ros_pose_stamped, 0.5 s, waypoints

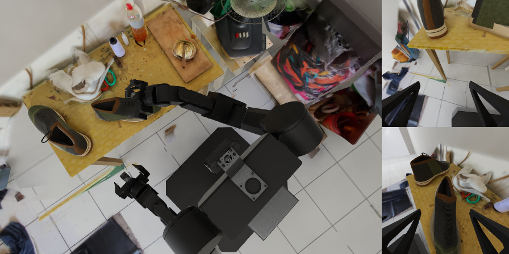R 592 62 160, 61 62 -49, 74 -67 6, 99. L 423 289 21, 83 12 -54, 5 -99 -14, 99. Base. Camera 242 77 1106, 11 -12 -99, -72 -70 0
right_pose: {position: {x: 0.5924, y: 0.0624, z: 0.1604}, orientation: {x: -0.784, y: -0.361, z: -0.471, w: 0.181}}
right_gripper: {position: 0.0991}
left_pose: {position: {x: 0.4232, y: 0.2887, z: 0.0209}, orientation: {x: -0.878, y: 0.010, z: -0.472, w: 0.076}}
left_gripper: {position: 0.0994}
base: {forward: 0.0000, left: 0.0000, turn_left: 0.000}

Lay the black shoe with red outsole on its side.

right_pose: {position: {x: 0.5944, y: 0.0704, z: 0.1618}, orientation: {x: -0.779, y: -0.370, z: -0.469, w: 0.188}}
left_pose: {position: {x: 0.4242, y: 0.2882, z: 0.0213}, orientation: {x: -0.877, y: 0.011, z: -0.473, w: 0.078}}
base: {forward: -0.0003, left: -0.0003, turn_left: -0.001}
